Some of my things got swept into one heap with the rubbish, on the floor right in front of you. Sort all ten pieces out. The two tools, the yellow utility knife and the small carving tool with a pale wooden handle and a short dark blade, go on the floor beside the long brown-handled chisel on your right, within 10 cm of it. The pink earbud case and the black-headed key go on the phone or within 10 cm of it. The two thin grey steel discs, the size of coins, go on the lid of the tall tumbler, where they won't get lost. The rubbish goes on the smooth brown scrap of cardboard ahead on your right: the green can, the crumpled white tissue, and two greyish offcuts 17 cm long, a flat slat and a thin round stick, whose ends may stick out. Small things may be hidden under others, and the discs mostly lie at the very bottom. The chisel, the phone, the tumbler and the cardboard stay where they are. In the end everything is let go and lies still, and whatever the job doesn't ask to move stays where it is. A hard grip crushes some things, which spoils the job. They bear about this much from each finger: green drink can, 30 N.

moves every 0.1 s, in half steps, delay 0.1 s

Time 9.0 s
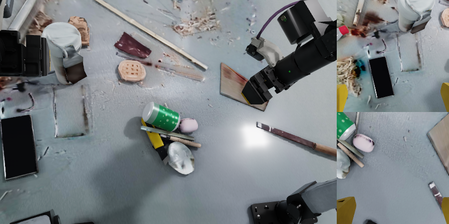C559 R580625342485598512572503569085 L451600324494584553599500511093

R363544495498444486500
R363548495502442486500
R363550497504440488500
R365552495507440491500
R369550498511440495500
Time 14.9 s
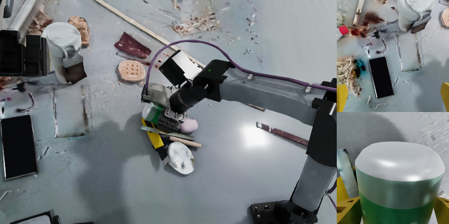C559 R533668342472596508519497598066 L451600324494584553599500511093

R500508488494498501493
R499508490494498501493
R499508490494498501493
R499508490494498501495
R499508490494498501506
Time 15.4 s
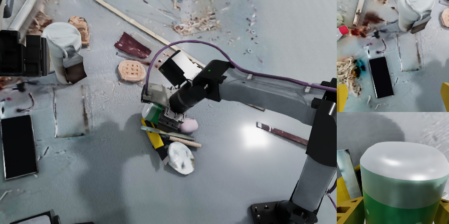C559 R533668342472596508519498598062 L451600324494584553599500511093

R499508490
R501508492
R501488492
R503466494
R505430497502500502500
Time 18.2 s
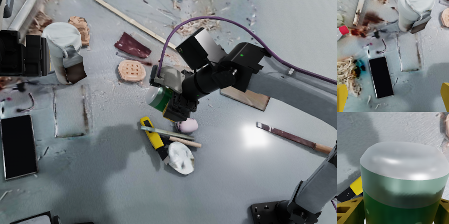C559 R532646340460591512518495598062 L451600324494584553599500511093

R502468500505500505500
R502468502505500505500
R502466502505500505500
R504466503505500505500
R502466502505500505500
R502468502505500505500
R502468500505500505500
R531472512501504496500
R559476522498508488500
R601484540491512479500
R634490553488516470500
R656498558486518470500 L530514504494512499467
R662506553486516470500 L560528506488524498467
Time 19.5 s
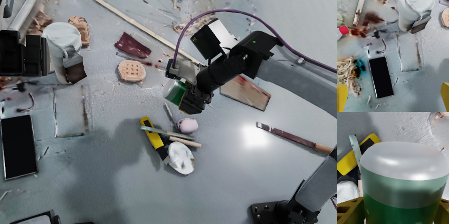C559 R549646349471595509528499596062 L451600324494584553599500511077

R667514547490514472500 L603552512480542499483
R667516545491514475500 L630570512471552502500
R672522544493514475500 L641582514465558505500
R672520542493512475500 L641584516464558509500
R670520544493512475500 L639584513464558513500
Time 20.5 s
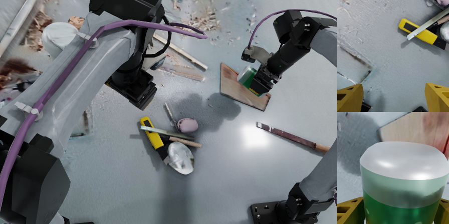C559 R614654374491599506554500584062 L511629331514598512576497435060

R585556512488502482500 L642564522496570516500
R548572501490498486500 L642568522498570514500
R525566495493496489500 L643570520507570509500
R515560496495496491500 L640568522512570504500
R514550500495496491500 L613572518512560502500
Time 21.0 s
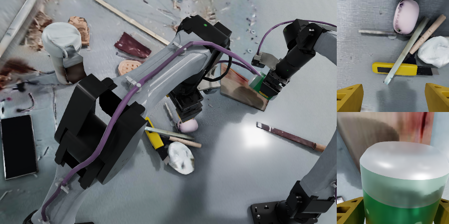C559 R624664375495600502556502583062 L543643335512599506539501408060

R512546500497498492500 L588572520512548502500
R512536498495498491500 L546572515503532506500
R513528494495498491500 L524568513499520510500
R513520494495498491518 L511544510499512508500
R513518492495498491518 L505524505499508506500
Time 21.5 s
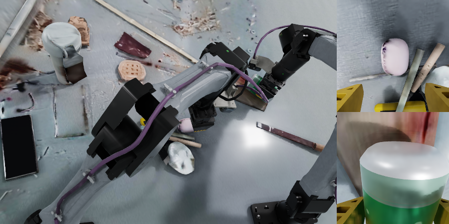C559 R624668377495600503556500583068 L554657337512599506521504402060

R514518490493498491511 L502508500499506504500
R514516488493498491500 L502504498499504504500
R514516488493500491500 L500504498
R514516488493500491500 L500504498
R514516488493500491500 L500506498
R514516488493500491500 L500506498
R514494488493500491500 L500506498
R512470489493500493500 L500506498
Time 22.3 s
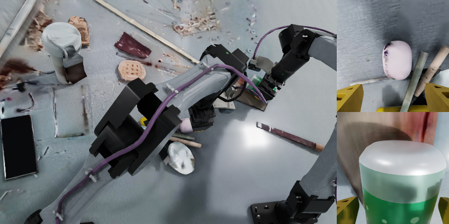C559 R625668377496600503555500583078 L554657338512599506520504402060

R507422481493500495500 L500506498499504504500
R502378472495500495500 L499506496499504504500
R491382416 L499508496497504504500
R484396356 L499508496497504506500
R475416319 L499508496497504506500
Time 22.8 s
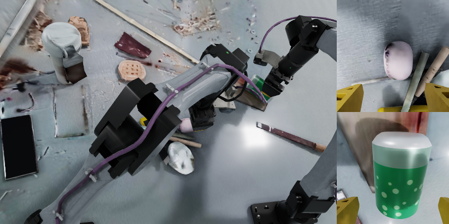C559 R624656369498600501555500584078 L554657338512599507520505402060

R474434321 L499508496497502506500
R481456362 L497510492497502506500
R487470389496506497500 L495510491497502506500
R495478435496506497500 L495510491497502506500
R499484462496506497500 L495510491497502506500
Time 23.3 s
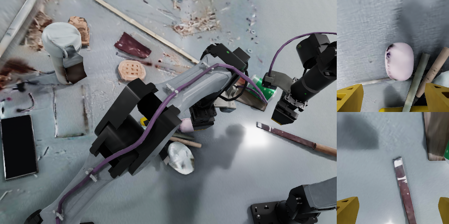C559 R619648344498600501553500585078 L554656338513599508520505402060

R501486478 L495510491497502506500
R503488480 L495510491497502506500
R503488480 L495510491495502505500
R503488480 L495510493495502505500
R503488480 L495510493495502503500
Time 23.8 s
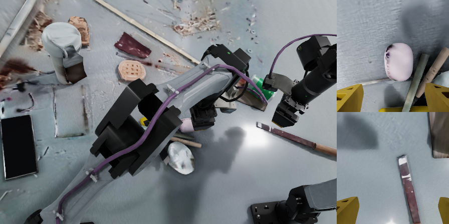C559 R619647343498600501554500584078 L555657338512599508519505402060

R503488480 L493506495
R502488482 L495502495
R502490486 L495502495
R501494492 L495502495
R501498496 L495502495
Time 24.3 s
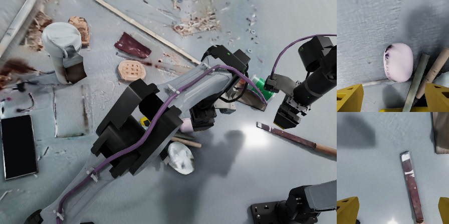C559 R619646341498600500555501583078 L555657338512599507519505402060

L495502495
L495502495
L495502495
L495502495
L496502497
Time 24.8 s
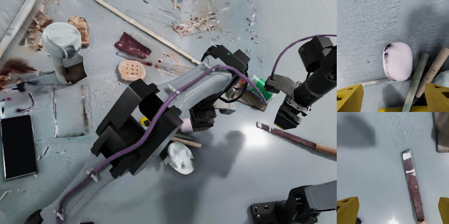C559 R619646340499600500555501583078 L554657338511599507518505402060

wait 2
L500518498497498504500
L501534496495496505500
L503550496493496507500
L503558496493496507500
L504556499495496505500
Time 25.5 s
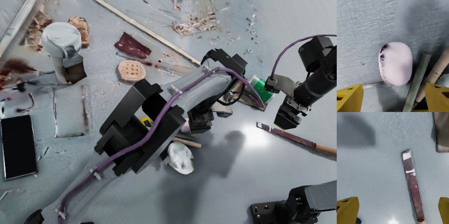C559 R619646340499600500555501583078 L553664337507600502518501402060

L506550501
L508542501
L508538501
L510528503
L510520503
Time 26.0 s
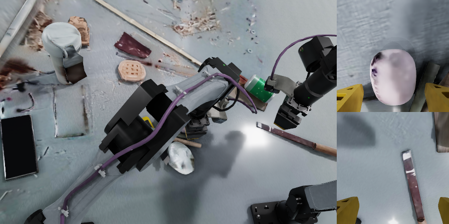C559 R619646340499600500555501583078 L553670336505600501518500402060

L508514503502496498460
L506512501500496498460
L506512501500496500460
L506512501500496500460
L506510501500496500460
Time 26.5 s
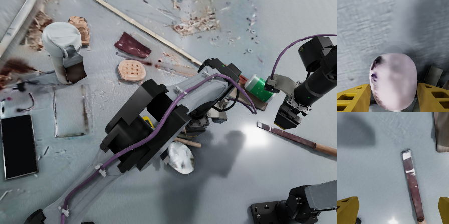C559 R619646340499600500555501583078 L553671337505600501518500402044

L506492501502496498490
L506472501
L506436501507496493490
L506404501512496488490
L506394501514496486490
L508378503517496482490
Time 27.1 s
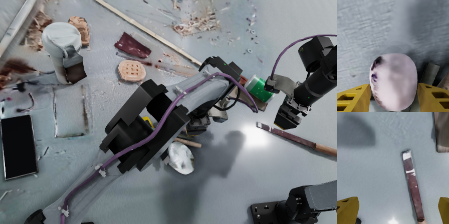C559 R619646340499600500555501583078 L553667337505600501518500402044

L510392503517496482490
L508418503514496486490
L506440501510496489490
L504454501507496491490
L506456501507496491490
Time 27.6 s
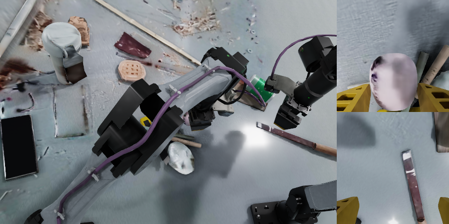C559 R619646340499600500555501583078 L554659337510599505518504402044

L506456501507496491490
L506456501507496491490
L506456501507496491490
L506456501507496491490
L506456501507496491490
L506458501507496493490
L504466501505496495490
L504482499
L502494500
L504496503
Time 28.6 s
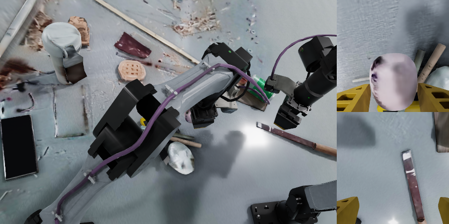C559 R619646340499600500555501583078 L554654337512599508519505402044

L504496503
L504496503
L504496503
L504496503
L504496503
L504496503
L504496503
L504496503
L504496503
L504496503
L472496498495500505490
L440496494488500512490
L389498487488500512490
L347500481488500512490
R474502498502494500495 L319504481491502509490
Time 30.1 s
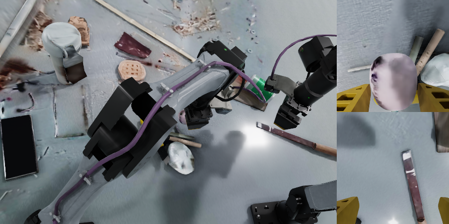C559 R619646340499600500555501583078 L545654334507600503521502402044

R446502495502490500495 L329502492
R405504489502484500493 L339510494505508497490
R381506485502484500493 L344516492505510497490
R365506485500484502493 L345516495505512497490
R356508490500484502493 L343518496505514497490
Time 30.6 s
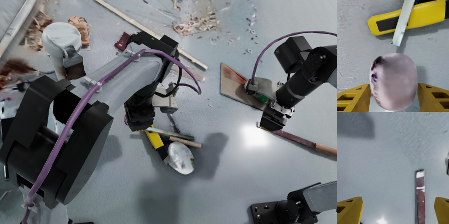C559 R600646337499600500540500592068 L505652328505600500526499403044

R351508495500486502493 L340518492502514498490
R348510493500486502493 L338518486502516500490
R348510491502486502493 L339518484500518500490
R348510491500486502493 L337520481500520500490
R348512489500484500493 L337520479500520500490
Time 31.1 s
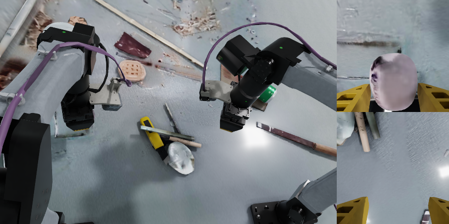C559 R567647334499600501522500598055 L471652326506600502528501404044

R348512487498484500493 L338522475498520500490
R357514480496484497493 L352528477498522500490
R368516478495482495493 L366536479498522500490
R400532480495486495493 L415564488496522499490
R430552480495490493493 L454592496494520499490
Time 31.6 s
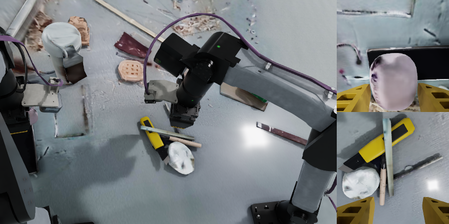C559 R533648333493600504505497600043 L440653321505600504528503404044

R472566484493496489493 L484594500494518497490
R489568494493500489493 L494584497494512497490
R496550501495504493493 L494566501496508497490
R497536506497504495493 L496562499496506497490
R499530504496504497495 L499554496494506497490
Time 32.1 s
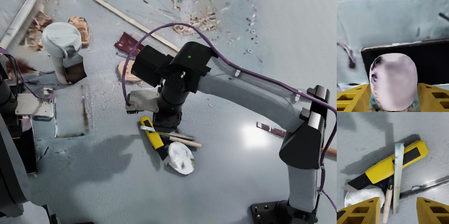C559 R530654330497600501502499600030 L439663323505600505522503402044

R499530504 L501546492492506497490
R500530502 L499538490492506497516
R502530502497504495500 L500536488492504497516
R502530502497504495500 L500536486490504497515
R502530502497504495500 L502536484491504495500
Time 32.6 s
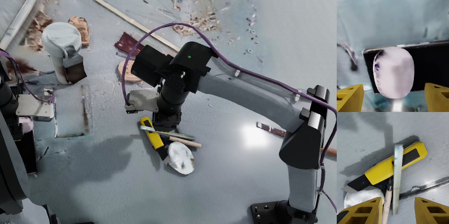C559 R530654330497600502502499600029 L439665323504600506521505402059

R502530502497504495500 L502536484491504495500
R502530502497504495500 L502536484491504495500
R502528502497502495500 L504536484491504495500
R502520500 L504536482491504495500
R500508500 L504520482491504495500
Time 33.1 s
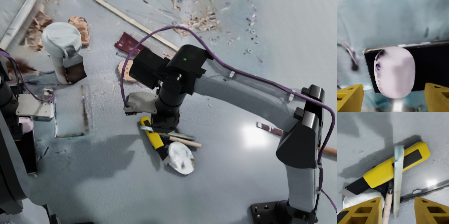C559 R530657330499600500503500600029 L439665324504600506521505402059

L504504482491504495500
L506472483491502495500
L509438481491500495500
L532414474492478497500
L558408458493456495500
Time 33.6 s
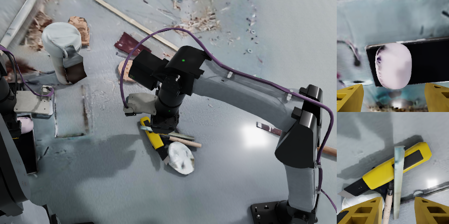C559 R530658330499600500503500600029 L439656324504600507523506403059

L578430444489442492500
L581450443487436492500
L561472450485442492500
L546484460487448494500
L524496471489464494500
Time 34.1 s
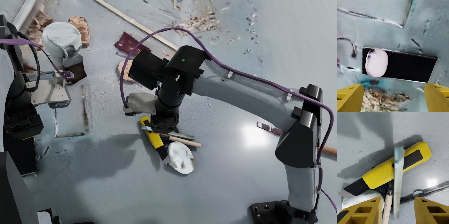C559 R530658330499600500503500600029 L452644317504600507551504414059

L513500482490476497500
L504504488492486497500
L503506490492492497500
L501506494494496497500
L501506494
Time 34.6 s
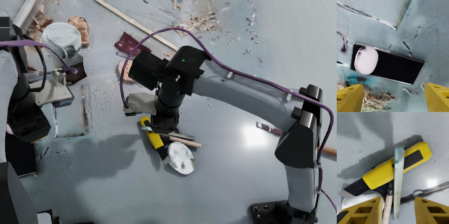C559 R530658330499600500503500600029 L453643315504600506559502419059

L501506494
L501506494
L501506494
L501506494
L501506494
L501506496
L502506498
L502506498
L500506500
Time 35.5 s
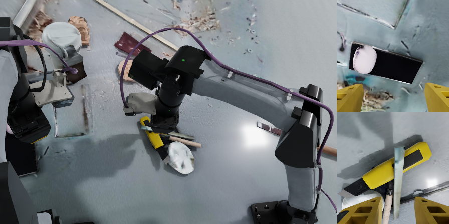C559 R530658330499600500503500600029 L454643315504600505559502420059

L500506498
L500506500
L502506500
L502506500
L502506500
L500506500
L500506500
L500506500
L502506500
L502506500
R502506500499500506500 L502506500
R502512500500500512500 L500506500
R502522498501500520500 L500506500
R497512504501500535500 L500504500
R483500510504500541500 L502504500
R466496513506498541500 L502504500
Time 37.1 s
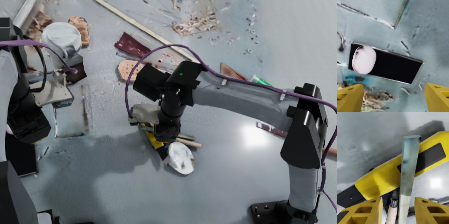C559 R535669328497600498505503600029 L454644315504600505559501420059

R458496512507496535500 L502504500
R463502507506494527500
R473504504503494519500
R478512501502496514500
R484506498501496510500
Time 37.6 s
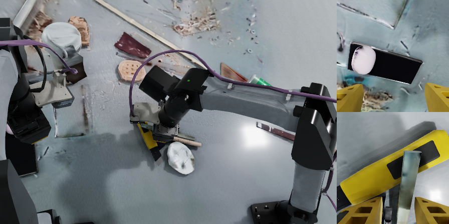C559 R531672331486599501506500600029 L454644315504600504559501420059

R488502496499496508500
R490498497499496508471
R493498495497496506472
R495498493497496506489
R495498493497496506489
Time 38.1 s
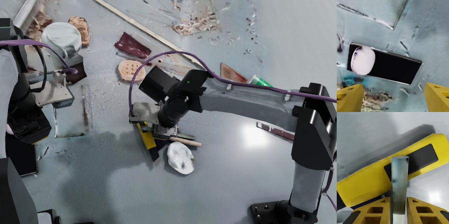C559 R530673331485599502506499600012 L454644315505600504559500420059

R495498493497496506489
R495478493497496506490
R495458493497496506490
R493422493497496506490
R491384495499496508490
R493374495501496510490
R501380490503496510490
R512410486499496508490
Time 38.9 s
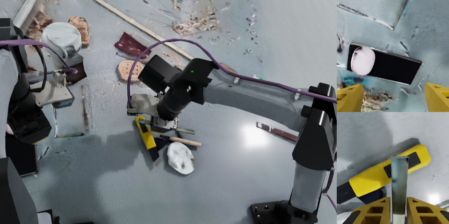C559 R528661332482598503506498600012 L454644315505600504559500420059

R510434487499496506490
R508452489499496504490
R503456492499496506490
R501456494501496506490
R499456496501496508490
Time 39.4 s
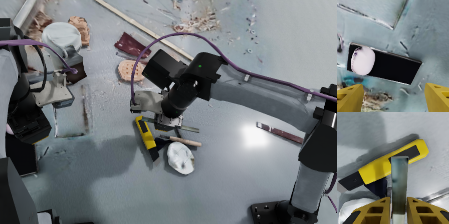C559 R529659331483599502505499600012 L454644315505600504559500420059

R497456495501496508490
R497456495501496508490
R497456495501496508490
R499456496501496508490
R499458496501496508490
R499460496503496508490
R498464498503498506490
R498464498503498506490
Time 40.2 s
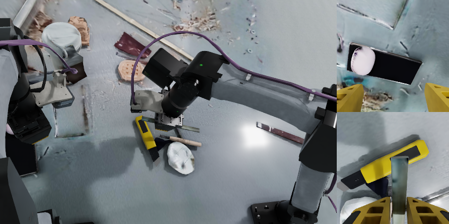C559 R529657331482598501505499600012 L454644315505600504559500420059

R498466498501498506490
R500466498501498506490
R498466498503498506490
R498468498503498506490
R498468498501498506490
R500468498501498506490
R498468498503498506490
R498468498503498506490
R498468498503498506490
R498468498503498506490
R500468498503498506490
R500470498501498506490
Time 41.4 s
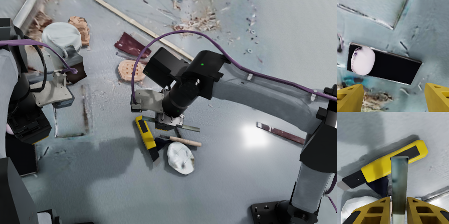C559 R529656331481598502504499600012 L454644315505600504559500420059

R500480498
R500492498
R498494498
R498496500
R498494500
R498496500
R498496500
R522496513503502496490
R545498528505506493490
R585500554512514488490
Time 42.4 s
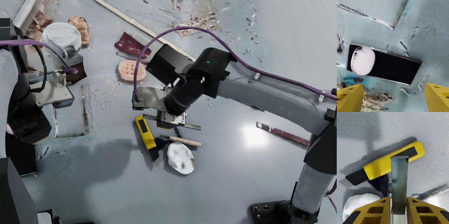C559 R529653331480598503504498600012 L454644315505600504559500420059

R621504575519520482490
R643506591527522480490
R645506601533520478490
R643508607535518479490
R640508610537518479490
